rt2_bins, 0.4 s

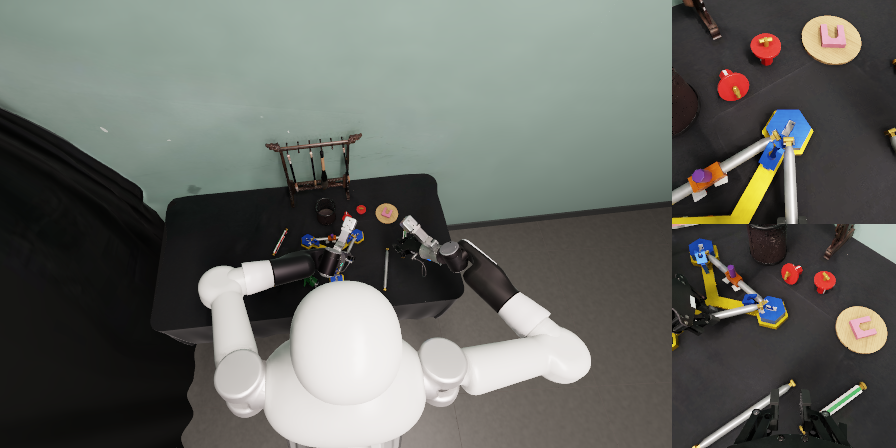R 445 -236 152, 51 50 -70, 70 -71 0, 20. L 454 -43 50, 42 -26 -87, -45 -89 5, 12. Camera 0 -2 1267, 44 0 -90, -5 -100 -2

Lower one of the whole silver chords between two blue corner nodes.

0 128 128 128 128 128 128 183 128 127 126 126 127 128 255
